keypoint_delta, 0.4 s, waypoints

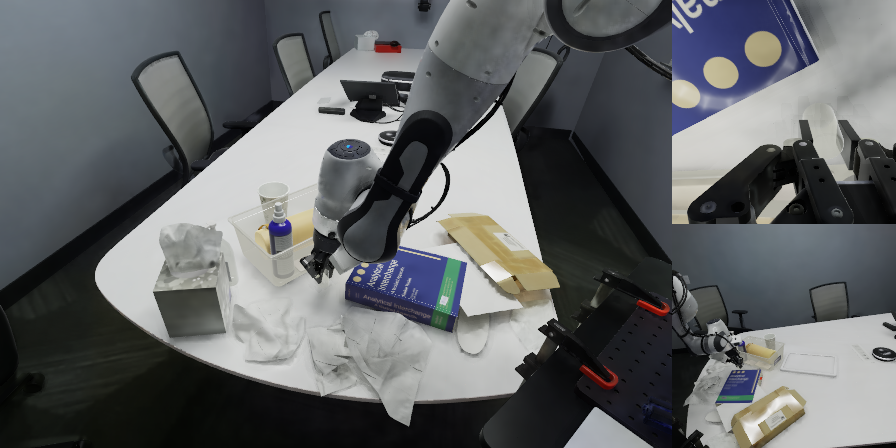R -16 582 626, -12 98 16, -78 1 -63, 26. Camera 614, 1 57 82, 100 -2 0

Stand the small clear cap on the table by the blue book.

R499502499478501484518500516
